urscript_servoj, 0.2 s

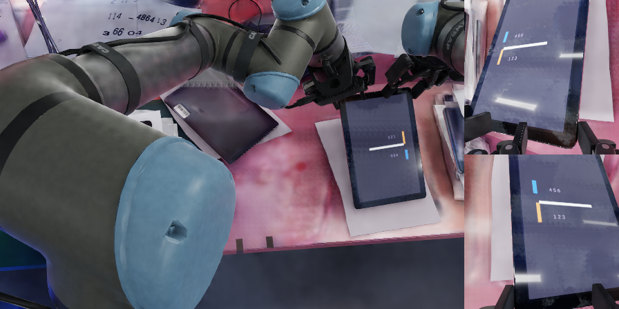R joints -90 -105 -106 -64 108 -193, 520 -355 129, -12 31 -94, -20 92 33, 74. L joints -118 -120 -92 -42 65 143, 508 -245 133, 0 -48 -88, -9 87 -48, 52. Camera 19 11 826, 46 -1 -89, -2 -100 0
servoj([-1.5661, -1.8334, -1.8480, -1.1245, 1.8779, -3.3754]) # right
rq_move(38) # right
servoj([-2.0565, -2.0988, -1.6058, -0.7266, 1.1337, 2.4931]) # left
rq_move(104) # left

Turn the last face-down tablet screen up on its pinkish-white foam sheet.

servoj([-1.5629, -1.8462, -1.8781, -1.0680, 1.8866, -3.3795]) # right
rq_move(41) # right
servoj([-2.0629, -2.1130, -1.6248, -0.6817, 1.1413, 2.4874]) # left
rq_move(106) # left
